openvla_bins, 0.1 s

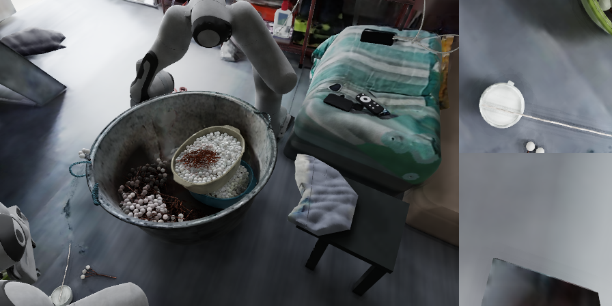R -342 -162 1464, -1 75 66, -99 -11 11, 61. L -534 287 863, 4 66 75, -49 -64 59, 77. Camera 1065, 0 -64 -77

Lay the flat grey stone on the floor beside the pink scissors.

128 130 130 128 128 128 176 128 128 128 128 128 128 255
